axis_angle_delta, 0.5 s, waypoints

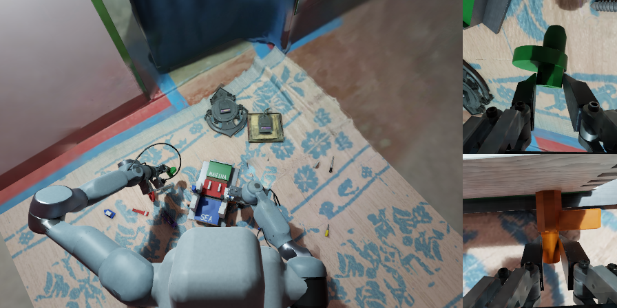R 345 -49 42, 6 20 -98, 97 -24 1, 16. L 481 295 161, 35 -30 -89, -30 86 -41, 24. Camera 48 -24 1555, 35 0 -94, 0 -100 0

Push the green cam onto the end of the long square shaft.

right position: 0.0 0.3 0.1; rotation: 0.99 0.10 -0.03 0.3; gripper: 1.1
left position: -2.1 -1.7 -1.8; rotation: -0.59 0.48 0.65 21.2; gripper: 0.0
